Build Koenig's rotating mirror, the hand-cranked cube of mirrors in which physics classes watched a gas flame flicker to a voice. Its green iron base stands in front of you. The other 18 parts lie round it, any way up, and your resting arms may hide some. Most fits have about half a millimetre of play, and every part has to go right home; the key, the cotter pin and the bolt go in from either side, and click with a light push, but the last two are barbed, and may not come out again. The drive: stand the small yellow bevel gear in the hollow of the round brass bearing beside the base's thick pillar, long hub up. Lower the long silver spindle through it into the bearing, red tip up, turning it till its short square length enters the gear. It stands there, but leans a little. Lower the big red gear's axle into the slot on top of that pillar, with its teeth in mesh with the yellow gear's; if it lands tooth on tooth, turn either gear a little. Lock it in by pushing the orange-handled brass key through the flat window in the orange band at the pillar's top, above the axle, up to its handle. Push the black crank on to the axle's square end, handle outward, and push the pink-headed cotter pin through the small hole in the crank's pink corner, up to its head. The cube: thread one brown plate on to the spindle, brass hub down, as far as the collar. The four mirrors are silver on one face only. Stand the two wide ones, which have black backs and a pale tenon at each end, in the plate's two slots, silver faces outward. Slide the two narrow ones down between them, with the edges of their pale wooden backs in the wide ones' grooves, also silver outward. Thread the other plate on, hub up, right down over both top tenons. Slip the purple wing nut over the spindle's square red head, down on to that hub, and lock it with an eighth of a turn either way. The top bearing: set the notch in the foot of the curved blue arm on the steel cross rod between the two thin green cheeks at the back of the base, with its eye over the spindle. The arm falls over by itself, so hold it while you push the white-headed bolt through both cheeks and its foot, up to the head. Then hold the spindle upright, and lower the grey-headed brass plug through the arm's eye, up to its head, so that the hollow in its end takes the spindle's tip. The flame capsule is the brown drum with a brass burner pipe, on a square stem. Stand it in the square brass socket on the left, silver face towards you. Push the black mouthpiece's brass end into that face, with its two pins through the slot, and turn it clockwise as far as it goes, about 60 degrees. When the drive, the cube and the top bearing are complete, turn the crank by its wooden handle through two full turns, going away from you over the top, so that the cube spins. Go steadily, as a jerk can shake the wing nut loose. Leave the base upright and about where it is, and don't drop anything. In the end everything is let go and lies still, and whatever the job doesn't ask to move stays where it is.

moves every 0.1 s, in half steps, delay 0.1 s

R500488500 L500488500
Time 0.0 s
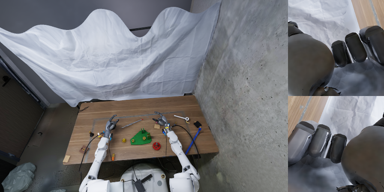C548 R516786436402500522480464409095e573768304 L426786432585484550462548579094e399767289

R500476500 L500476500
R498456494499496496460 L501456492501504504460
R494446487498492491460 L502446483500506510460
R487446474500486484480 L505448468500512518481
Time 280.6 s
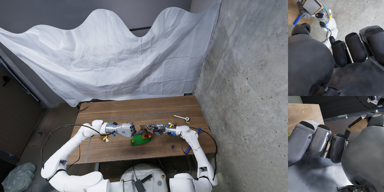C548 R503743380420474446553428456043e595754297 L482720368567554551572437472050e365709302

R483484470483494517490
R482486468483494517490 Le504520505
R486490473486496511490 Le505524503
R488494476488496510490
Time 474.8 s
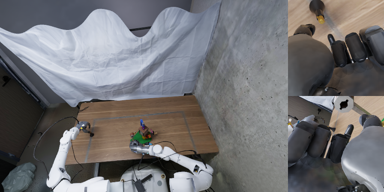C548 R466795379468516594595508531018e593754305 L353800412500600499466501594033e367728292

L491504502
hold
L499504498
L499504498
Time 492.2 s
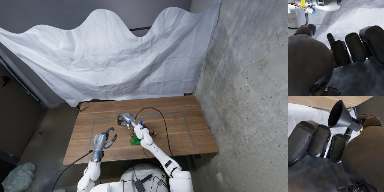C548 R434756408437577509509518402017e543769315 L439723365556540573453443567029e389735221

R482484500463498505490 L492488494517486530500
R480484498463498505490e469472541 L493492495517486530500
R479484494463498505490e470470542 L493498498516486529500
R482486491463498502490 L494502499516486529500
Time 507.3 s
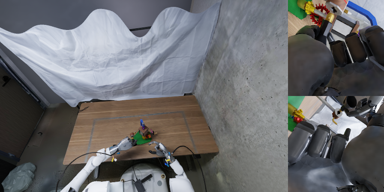C548 R504783358401512497503499400043e570768250 L469786375541561568565429525016e375747269

L499502511503502503490
L499502508
L499502506
L501504504
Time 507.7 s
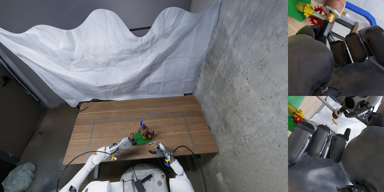C548 R503783358401512497503499400043e570768250 L469786377541561568567429523016e375748271

L500504503
L500502503
L499502506
L498502510
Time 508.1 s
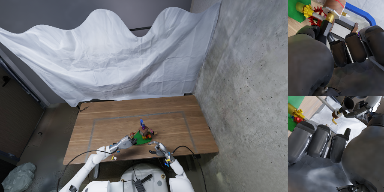C548 R503783358401512497503499400043e570768250 L468786378541561568567429523016e375748272

L497502513
L498500510
L499500508
L498500510
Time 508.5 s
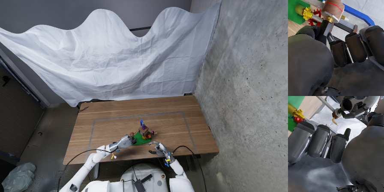C548 R503783358401512497503499400043e570768250 L468787380541561568567429523016e376748273

L498500510
L499500508
L499500506
L499500506
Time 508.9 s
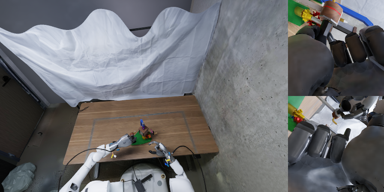C548 R503783358401512497503499400043e570768250 L467787381541561568567429523016e376749274

L498500504
hold
L500500500
hold
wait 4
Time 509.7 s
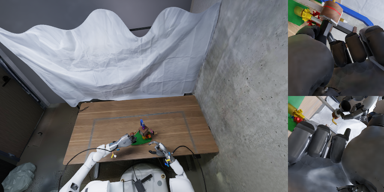C548 R503783358401512497503499400043e570768250 L468787382541561568567429523016e376749275

hold
L500500500494502515490
L500500500491502530490
L498500501490502539490
L500500500490502539490
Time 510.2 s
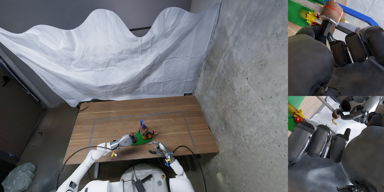C548 R503783358401512497503499400043e570768250 L468787382533569565575440526016e374746278

L500500500489504540490
L500500500489504540490
L500500500490504539490
L501500502490504539490
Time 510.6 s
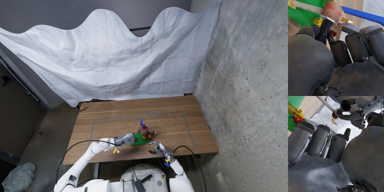C548 R503783358401512497503499400043e570768250 L467787381513580558589464529016e373742287

L501500502490504539490
L501500502490504539490
L503500503489504537490
L503500503489504537490
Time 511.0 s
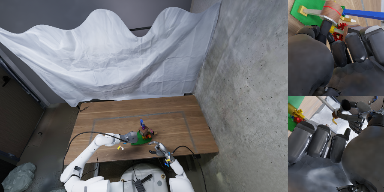C548 R504783358401512497503499400043e570768250 L467787381492586551595491530016e377741302

L503500503491504533490
L503500503493504529490
L503500503495504522490
L503500503497504518490
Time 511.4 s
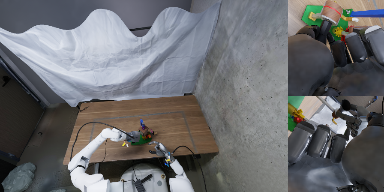C548 R504783358401512497503499400043e570768250 L468787381474585546595513529016e384739316

L501500502495502517490
L501500502496502514490
L501500502496502514490
L501502502497502515490e515474534
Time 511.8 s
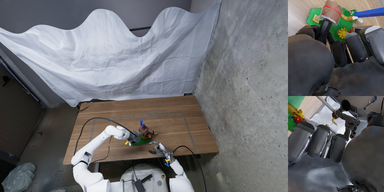C548 R504783358401512497503499400043e570768250 L468787381466583543593524527016e387736323

L501502502497502515490e515470534
L501500502495502517490
L500500500500500500490
L500500500500500500490
